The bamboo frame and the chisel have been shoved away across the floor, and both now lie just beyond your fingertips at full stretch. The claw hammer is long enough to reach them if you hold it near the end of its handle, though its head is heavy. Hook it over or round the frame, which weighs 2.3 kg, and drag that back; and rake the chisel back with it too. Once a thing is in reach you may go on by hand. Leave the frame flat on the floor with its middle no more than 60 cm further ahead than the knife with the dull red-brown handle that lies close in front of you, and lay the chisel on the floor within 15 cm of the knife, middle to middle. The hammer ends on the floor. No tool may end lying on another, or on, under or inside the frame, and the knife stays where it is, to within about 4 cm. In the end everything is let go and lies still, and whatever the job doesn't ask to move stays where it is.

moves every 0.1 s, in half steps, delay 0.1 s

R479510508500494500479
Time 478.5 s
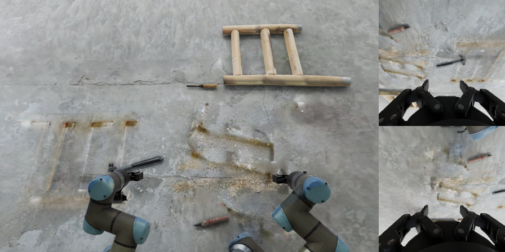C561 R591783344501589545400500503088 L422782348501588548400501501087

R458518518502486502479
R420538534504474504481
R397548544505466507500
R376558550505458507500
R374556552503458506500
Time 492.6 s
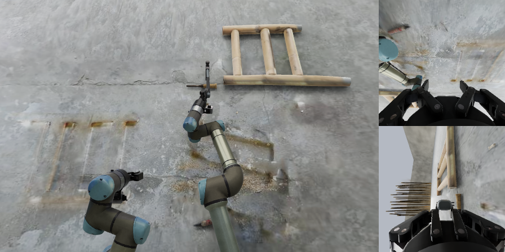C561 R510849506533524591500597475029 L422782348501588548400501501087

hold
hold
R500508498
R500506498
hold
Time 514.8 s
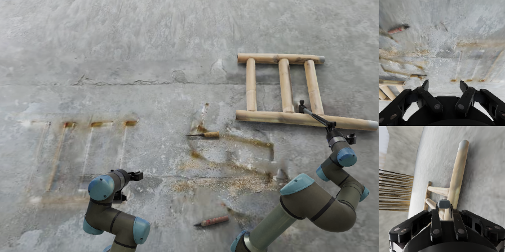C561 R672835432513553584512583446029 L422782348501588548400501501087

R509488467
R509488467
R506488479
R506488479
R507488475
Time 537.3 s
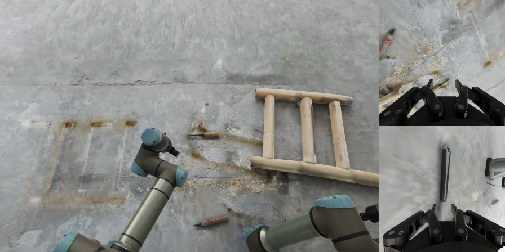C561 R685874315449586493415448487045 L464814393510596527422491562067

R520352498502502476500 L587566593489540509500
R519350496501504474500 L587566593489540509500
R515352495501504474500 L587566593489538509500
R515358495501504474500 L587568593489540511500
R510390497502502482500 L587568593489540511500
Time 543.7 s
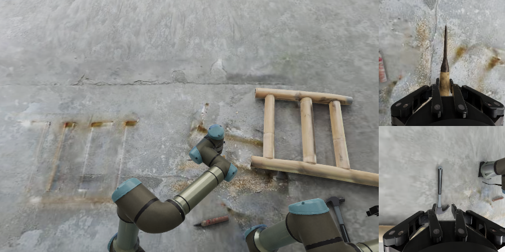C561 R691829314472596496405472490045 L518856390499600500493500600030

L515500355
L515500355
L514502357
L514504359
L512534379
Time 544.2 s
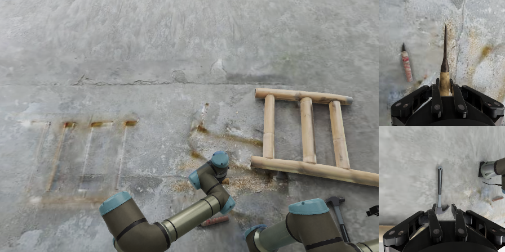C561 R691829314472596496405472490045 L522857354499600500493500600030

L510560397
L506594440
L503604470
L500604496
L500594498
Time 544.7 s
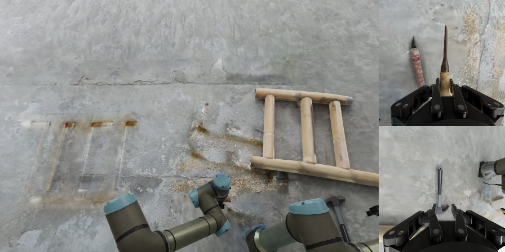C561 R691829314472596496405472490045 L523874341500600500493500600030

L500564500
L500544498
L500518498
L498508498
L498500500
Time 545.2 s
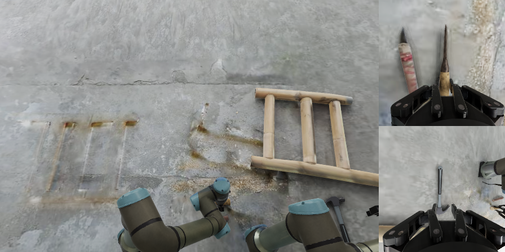C561 R691829314472596496405472490045 L523885341500600500493500600030

hold
L500500500500502500532
L500498500500502500532
L500498500500500500532
L500498500500500500526
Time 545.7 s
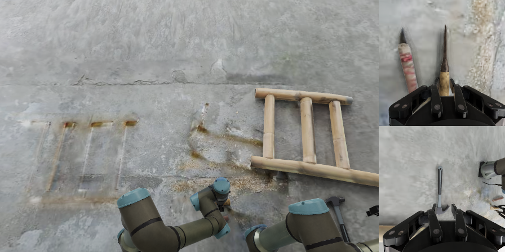C561 R691829314472596496405472490045 L523885341500600500494500600042

L500478500500500500514
L500458500
L502416502
L502392502
L485372505
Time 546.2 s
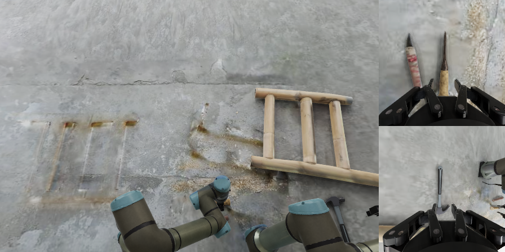C561 R691829314472596496405472490045 L523876340499600500494500600062

L467372505
L435384510
L416396512
L396416514
L390424515
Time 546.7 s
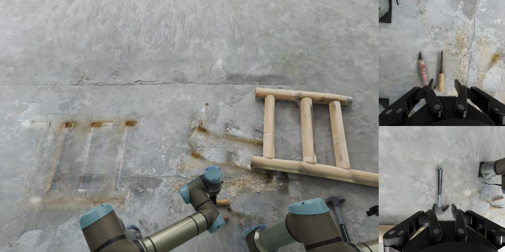C561 R691829314472596496405472490045 L508848342499600500494500600062

L386428517
L384430516
L390432515
L396436516
L423450510
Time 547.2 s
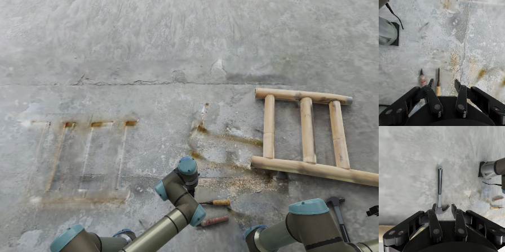C561 R691829314472596496405472490045 L485834346499600500494500600062

L445464509
L476482504
L490492503
hold
hold
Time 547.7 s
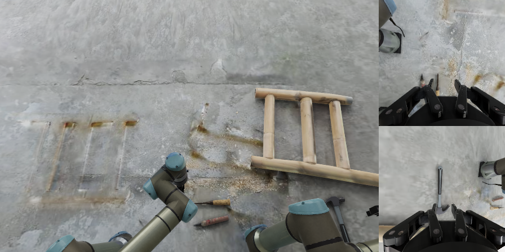C561 R691829314472596496405472490045 L476828347500600500494500600062

hold
hold
hold
hold
hold
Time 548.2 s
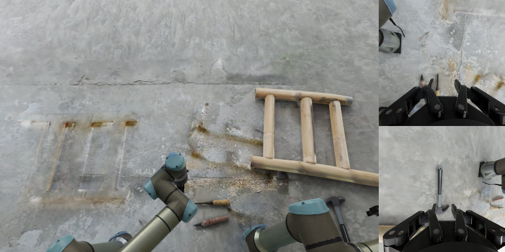C561 R691829314472596496405472490045 L476828347500600500494500600062

hold
hold
hold
hold
hold
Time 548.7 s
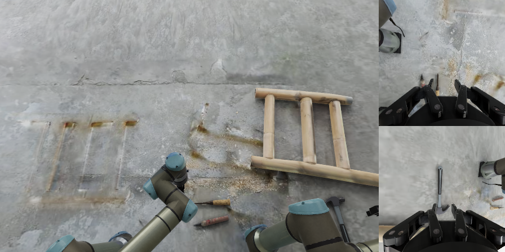C561 R691829314472596496405472490045 L476828347500600500494500600062

done
